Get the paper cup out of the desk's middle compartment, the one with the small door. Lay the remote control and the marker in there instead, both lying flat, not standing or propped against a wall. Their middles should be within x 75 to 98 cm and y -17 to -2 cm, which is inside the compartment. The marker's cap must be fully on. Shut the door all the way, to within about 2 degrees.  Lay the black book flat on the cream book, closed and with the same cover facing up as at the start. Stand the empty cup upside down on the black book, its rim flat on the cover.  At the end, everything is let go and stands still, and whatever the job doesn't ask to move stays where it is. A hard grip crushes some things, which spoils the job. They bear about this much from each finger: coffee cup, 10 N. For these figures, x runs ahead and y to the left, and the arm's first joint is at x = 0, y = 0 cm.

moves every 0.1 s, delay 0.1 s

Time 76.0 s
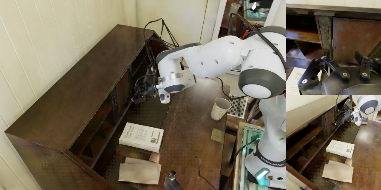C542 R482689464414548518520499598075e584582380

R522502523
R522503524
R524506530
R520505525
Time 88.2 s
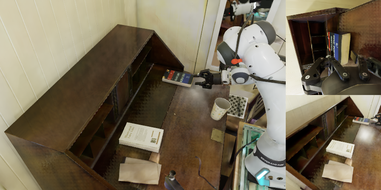C542 R585717531412532534530595488055e600604444

R493506501
R494507501
R495508501
R497508501501501498500
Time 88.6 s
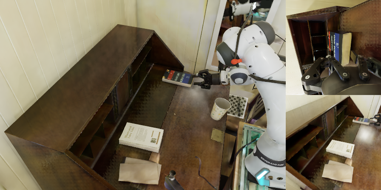C542 R583717531411531534529595488055e600604444

R498507501
R499507500
R499507500
R500507500
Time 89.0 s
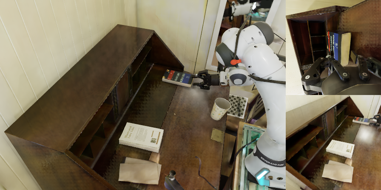C542 R582719531411531534529595488055e599605444

R500507500
R500507501
R500507501
R500508501
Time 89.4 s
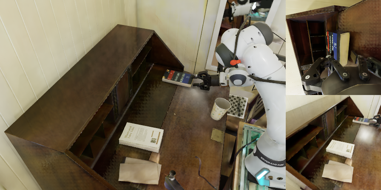C542 R582719531411531534529595488055e599606444

R500509501
R500510500
R500511500
R500512500
R500500500500500500500
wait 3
R497499501
R494498502499500498500
R491497503
R489497504
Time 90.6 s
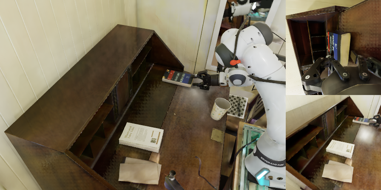C542 R581719532411531535529595489055e599606444

R487498504
R486498504
R486497505
R486496506
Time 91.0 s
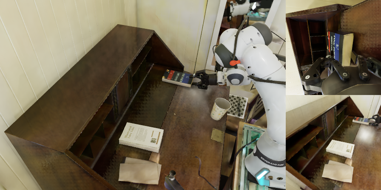C542 R579719533411531534529595490055e598606444

R485495506
R484494506499502500500
R483491506499501501500
R482489506499501502500
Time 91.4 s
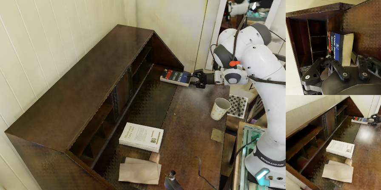C542 R575718534411531534529595490055e597606443

R481488508499501503500
R480486509500502503500
R478486510500502503500
R476487510500501503500
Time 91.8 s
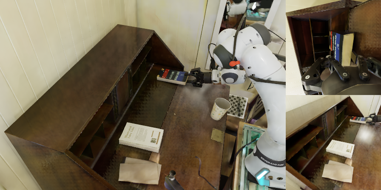C542 R570716536410528534526596492055e596606443

R474488511499501503500
R472489512499501503500
R472490512499501503500
R472492512
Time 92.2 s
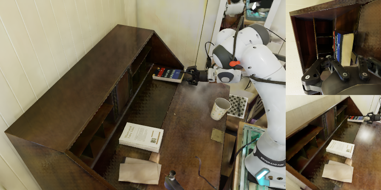C542 R563713539409523534522597493055e596606443

R473494512499501502500
R474495512
R481498509
R483500508
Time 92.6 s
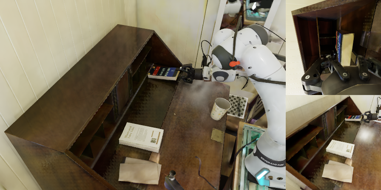C542 R556711542408520534519598494055e595607443

R485500508498501500500
R485500508
R488501506
R489501506
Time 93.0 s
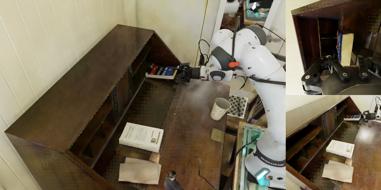C542 R552710544408519534518598494055e594608443

R489501505
R487500505
R486500505
R487500505499501499500
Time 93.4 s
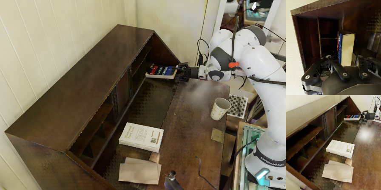C542 R550710544408518534517598494055e594608443

R489501504
R492502503
R495502503
R495502502
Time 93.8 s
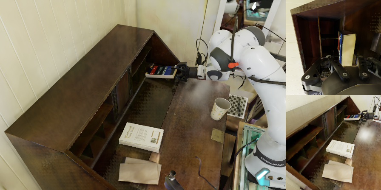C542 R548709545408518534517598495055e593609442

R495501502
R496501502
R497501501
hold
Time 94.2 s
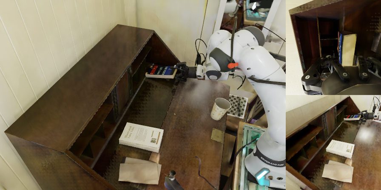C542 R547710546408519535518598494055e592609442

hold
hold
hold
hold
hold
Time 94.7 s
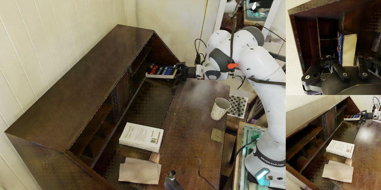C542 R547710546408519535518598493055e592609442

hold
R501499500500500501460
R501499500500500501460
R500499499500500501460
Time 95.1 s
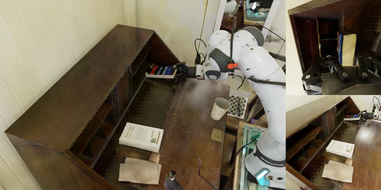C542 R547710546408520535519598493048e592609442

R500499499500500501460
R499498499500500501466
R499497499500500501469
R498496500500500501470
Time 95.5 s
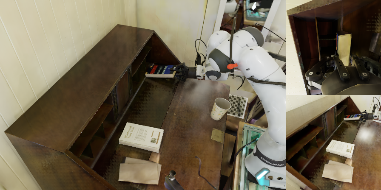C542 R548711546409520535519598493031e592609442

R498495500500500501470
R498495500
R498496500
R499496499
R499496499
R505485491501499502490
R512475483501499503490
R512471469501495503490
R512473457501492502490
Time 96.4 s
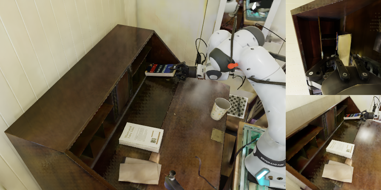C542 R548707545408517534516599494031e592608441

R509482459501492500490
R503489454501489499490
R497494450501485498490
R493497446501483497490
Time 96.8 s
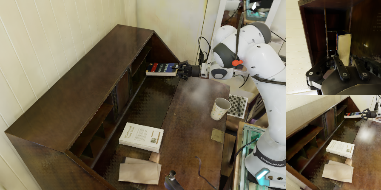C542 R548701535405514526513599495031e594602439

R492497445502481497490
R492497444502481498490
R493496445502481498490
R494496445502481498490
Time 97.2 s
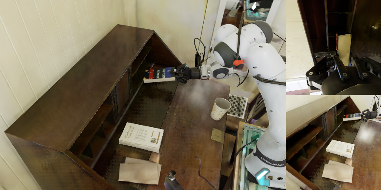C542 R543699521401514508514599497031e594600437

R494496445502481498490
R495496446501481498490
R494497446501481498490
R493497446501480498490
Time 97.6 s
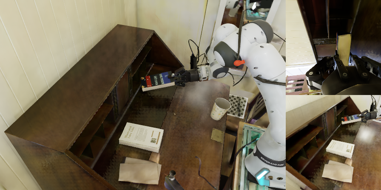C542 R539698507402514489514599500031e593599435

R494498448502481498490
R492498449502480499490
R492499449502480499490
R492500452502480499490
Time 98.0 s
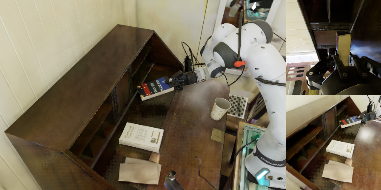C542 R534697492405514471513599503031e591598433

R490502453502480499490
R488502454501479499490
R488504456501479499490
R487506456501479499490
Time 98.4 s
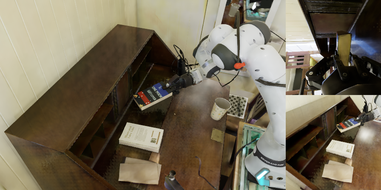C542 R528696479412513454512599505031e589598431

R486509456501478499490
R487511459501479499490
R486514460501478499490
R486516460501478499490
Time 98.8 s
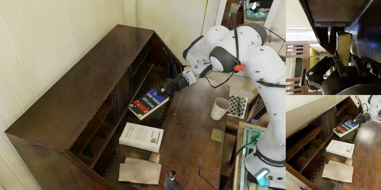C542 R521695466422513438510599507031e586599428

R487517462501478499490
R486517462501478499490
R487517462501478499490
R488517465501479499490
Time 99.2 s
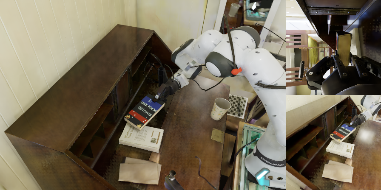C542 R514696454435512425508599509031e581603427

R494516476501484499490
R497515480500485499490
R500514484500487499490
R501513486500488499490
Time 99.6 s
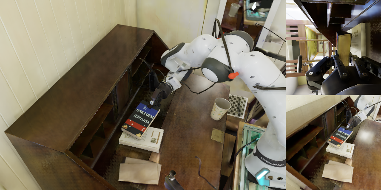C542 R508698445447512416506599510031e577607425

R501513487500489499490
R502512488500490498490
R503512489500491498490
R504512491500491498490
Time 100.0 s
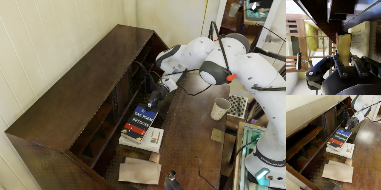C542 R506699441453511413504599511031e576609425

R505511492500492498490
R505511492500492498490
R505511493500493497490
R506511495500494497490
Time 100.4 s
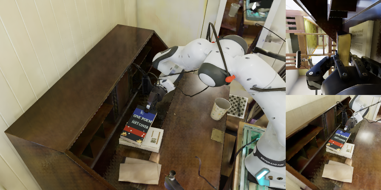C542 R504699439457511410503599511031e575611425

R508510497500495497490
R509510498500496497490
R509509499500496497490
R509509499500496497490
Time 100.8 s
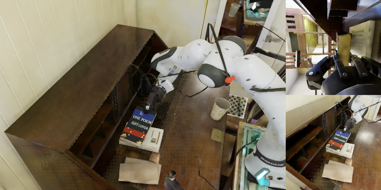C542 R504700438459512410503599511031e574612425

R508508500499497498490
R505505501
R503502502
R501500502
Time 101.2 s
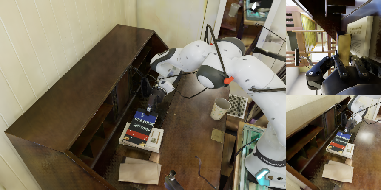C542 R506702437461512409505599511031e574613425

R500498502
R499498501
R499498499
hold
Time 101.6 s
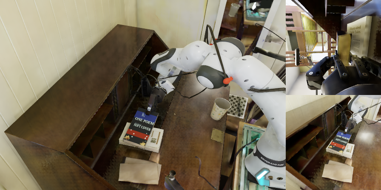C542 R506702438462512408505599511031e574614426

hold
hold
hold
hold
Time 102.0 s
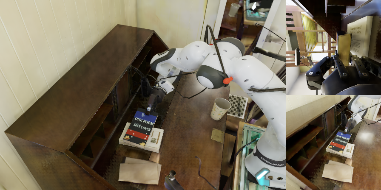C542 R506702438462512408504599511031e574614426

hold
R500508500
R500516500
R500520500
R500523500
R498519501
R497513502
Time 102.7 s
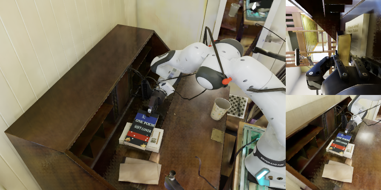C542 R507705437462511408506599509031e573616426

R496509503503500502526
R495506503503501502526
R496506503503501502526
R496507503503501502519
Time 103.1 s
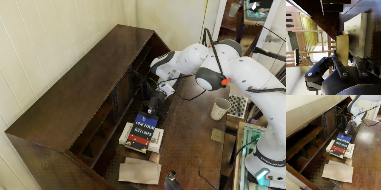C542 R507706437462511408506599509041e573617427

R497507503502501502510
R497506502
R497505501
R498504501
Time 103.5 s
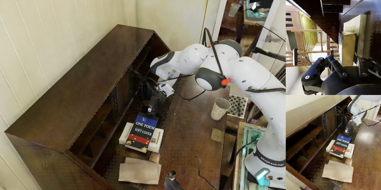C542 R507707437462512408505599511056e573617427

R498502500
hold
hold
hold
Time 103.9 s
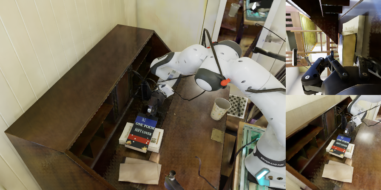C542 R506708438461512409504599511056e573618427

hold
R499503499504500498500
R499507498509500496500
R500509498512500495500
R502507497513499494500
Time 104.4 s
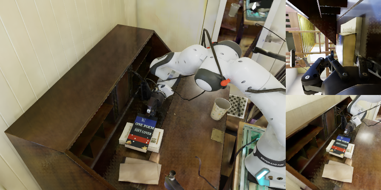C542 R505710438461516409506599514056e572617426

R507504500513499494500
R512502503512499494500
R516499509510499494500
R519498515509499495500
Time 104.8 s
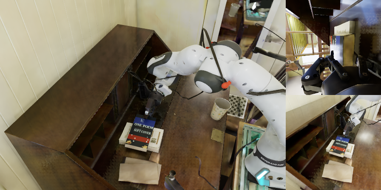C542 R504714440462528412510596526056e571616423

R523490523506500496500
R526483530504500497500
R524482527502499498500
R529478526502500503533
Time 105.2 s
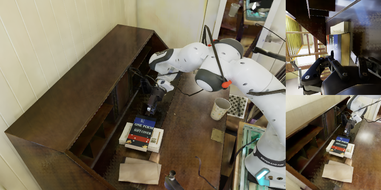C542 R507713446462534414512594531056e572614423

R535477524503500508533
R533480518502500509531
R539479515503501513522
R543478512504503517513
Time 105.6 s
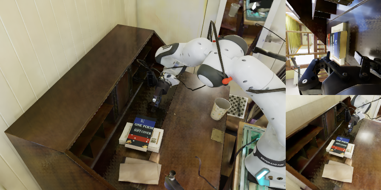C542 R514709457457534416506594535079e575612427

R539480506504502514505
R541478506504503516500
R542476506505504518500
R536478503504503515500
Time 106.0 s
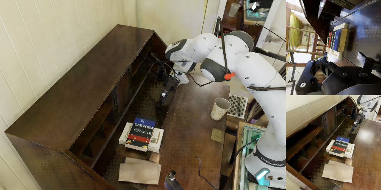C542 R523705463449531420492591540089e580609430

R539477504504504516500
R541476506505504518500
R535479503504503515500
R539479503504503516500
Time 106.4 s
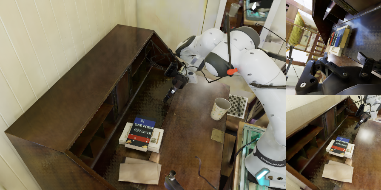C542 R533702467441526424478586547089e584605432

R543479503505503518500
R538482500504503515500
R543483500505503515500
R546483498506503516500
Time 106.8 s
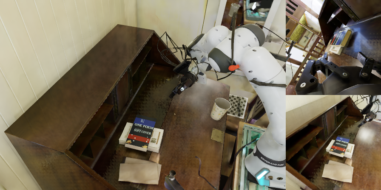C542 R543699471434520428467578553089e589604436

R542484496506502515500
R545484495507502515500
R548485494507502515500
R545486493507502514500
